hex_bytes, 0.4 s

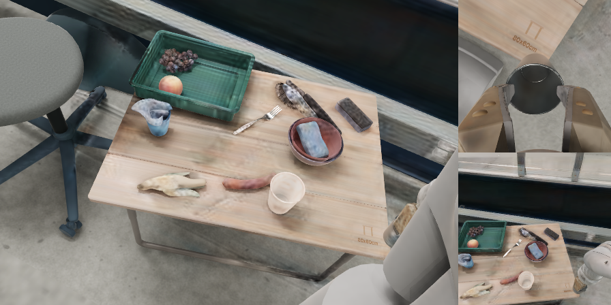R 495 711 318, 0 100 -1, 94 0 35, 65. Camera 859, 10 82 56, 99 -12 0

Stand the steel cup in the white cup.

9C66296FC800800800D72
